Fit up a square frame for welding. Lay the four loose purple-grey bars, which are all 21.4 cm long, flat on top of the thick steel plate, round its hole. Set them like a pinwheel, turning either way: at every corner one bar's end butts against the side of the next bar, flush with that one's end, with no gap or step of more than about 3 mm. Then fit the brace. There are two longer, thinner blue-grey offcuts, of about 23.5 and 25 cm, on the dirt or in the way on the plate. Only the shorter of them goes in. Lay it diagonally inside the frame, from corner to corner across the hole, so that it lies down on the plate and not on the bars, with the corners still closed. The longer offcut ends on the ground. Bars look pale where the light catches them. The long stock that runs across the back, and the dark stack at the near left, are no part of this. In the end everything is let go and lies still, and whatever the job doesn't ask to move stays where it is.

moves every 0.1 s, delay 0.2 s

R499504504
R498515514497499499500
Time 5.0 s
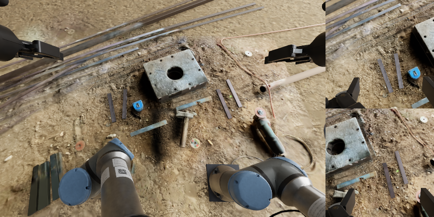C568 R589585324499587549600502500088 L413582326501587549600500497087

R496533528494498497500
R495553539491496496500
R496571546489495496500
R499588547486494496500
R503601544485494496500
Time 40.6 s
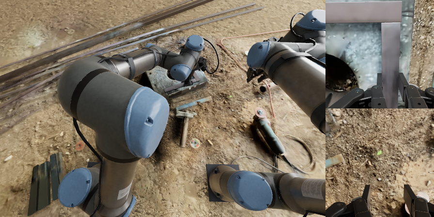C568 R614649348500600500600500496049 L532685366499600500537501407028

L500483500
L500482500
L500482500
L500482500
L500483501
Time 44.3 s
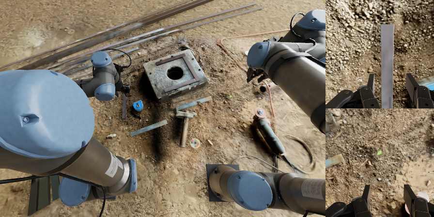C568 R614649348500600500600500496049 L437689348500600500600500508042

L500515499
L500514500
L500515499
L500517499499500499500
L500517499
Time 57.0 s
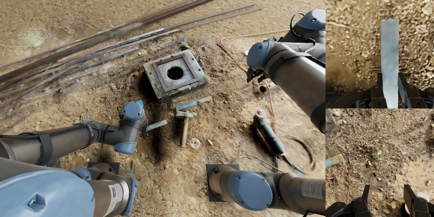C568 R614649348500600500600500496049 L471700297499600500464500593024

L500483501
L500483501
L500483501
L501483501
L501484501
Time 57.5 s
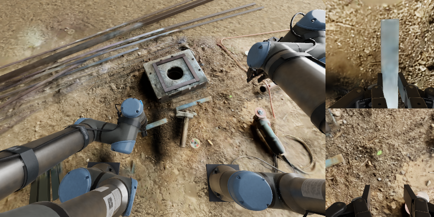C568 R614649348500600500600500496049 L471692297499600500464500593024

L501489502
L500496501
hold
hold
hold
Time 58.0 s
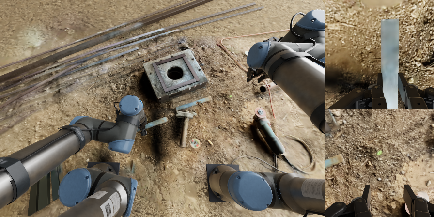C568 R614649348500600500600500496049 L471687297499600500464500593024

L501498504
L505495514500497500490
L510491529500493500490
L516488544500489500490
L521486556500487499490
L526486565500485499490
L531486572500483499490
L536488576500481500490
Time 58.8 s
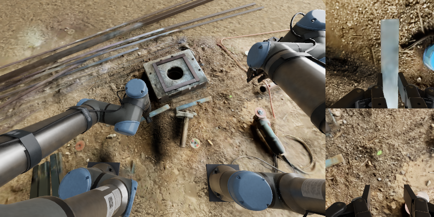C568 R614649348500600500600500496049 L477682315499600500451499587024

L539490578500480500490
L541494577500480500490
L542498574500480500490
L543502569500480500490
L541504563500481499490
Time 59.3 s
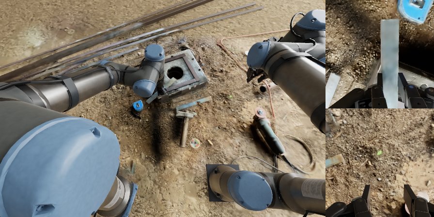C568 R614649348500600500600500496049 L492678347500600500430499571024

L538506555500483499490
L534507546499485499490
L530508536499488500490
L523506527499491500490
L514504515500495500490
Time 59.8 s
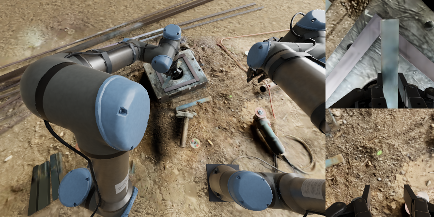C568 R614649348500600500600500496049 L511680377500600500411500546024

L506502506
L502501501
hold
hold
hold
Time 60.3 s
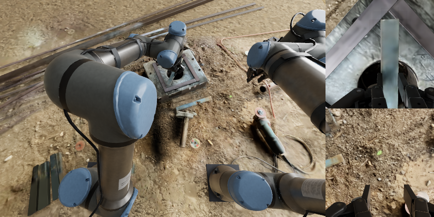C568 R614649348500600500600500496049 L516681382500600500408500540024

hold
L501503499
L501507499
L500510499
L500512499
L500510499
L500508499
L500504499
L500502499
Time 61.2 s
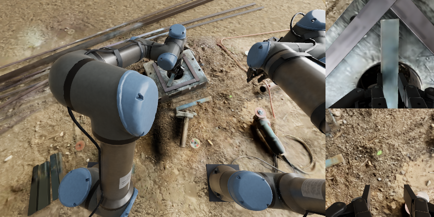C568 R614649348500600500600500496049 L516685382500600500408500540024

hold
hold
L500500499500499501524
L500500499500499501524
L500494499500500500524
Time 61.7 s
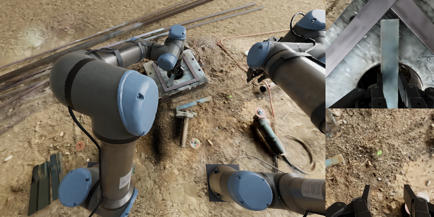C568 R614649348500600500600500496049 L516685382500600500408500540024

L500487501500500500516
L500482501
L499481502
L500482500
L500481501
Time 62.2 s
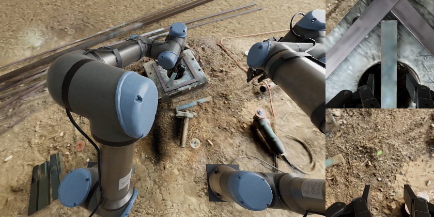C568 R614649348500600500600500496049 L516682382500600500408500540048

L500481501
L500485501
L500492500
L500497500
L500498501
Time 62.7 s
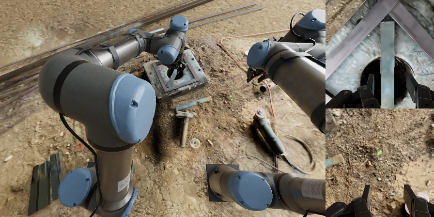C568 R614649348500600500600500496049 L516675382500600500408500540048

L500498501
L500498501
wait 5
L482494501500497500500
L436480501500490500500
L379465494500480499500
L343458478500473499500
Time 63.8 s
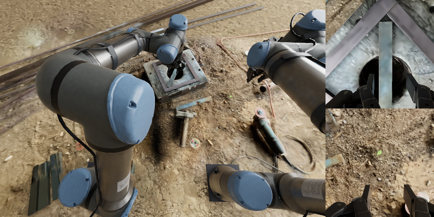C568 R614649348500600500600500496049 L512673382499600500407499537048

L394473480500481499500
L404479469500481500500
L414485461500482500500
L413485458500482500500
L463494479500492500500
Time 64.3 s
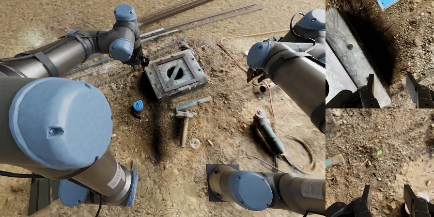C568 R614649348500600500600500496049 L460659373500600500400500506048

L491500495
hold
hold
hold
hold
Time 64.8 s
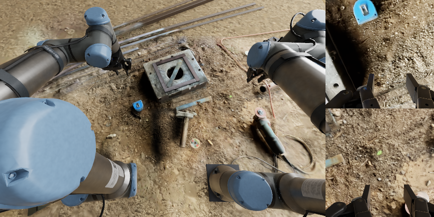C568 R614649348500600500600500496049 L444656365500600500400500494048

hold
hold
hold
hold
hold
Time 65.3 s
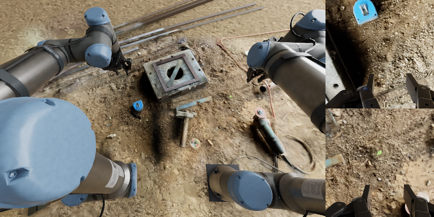C568 R614649348500600500600500496049 L444656365500600500400500494048

hold
hold
hold
hold
hold
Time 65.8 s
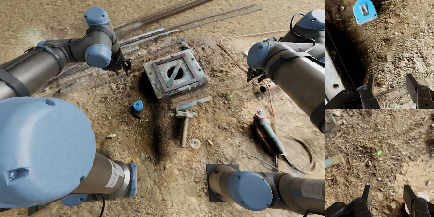C568 R614649348500600500600500496049 L444657365500600500400500494048

done
